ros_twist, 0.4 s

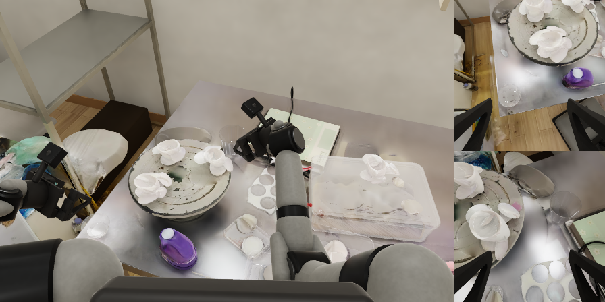R 649 -17 216, 50 56 -66, 73 -68 -2, 90. L 413 385 270, 62 -35 -71, -50 -87 -1, 88. Camera -92 -7 906, 71 5 -70, 4 -100 -3

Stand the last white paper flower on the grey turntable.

right_twist: {linear: {x: 0.002, y: -0.526, z: -0.055}, angular: {x: -0.16, y: 0.16, z: -0.59}}
right_gripper: {position: 0.090}
left_twist: {linear: {x: 0.000, y: 0.000, z: 0.000}, angular: {x: 0.00, y: 0.00, z: 0.00}}
left_gripper: {position: 0.090}
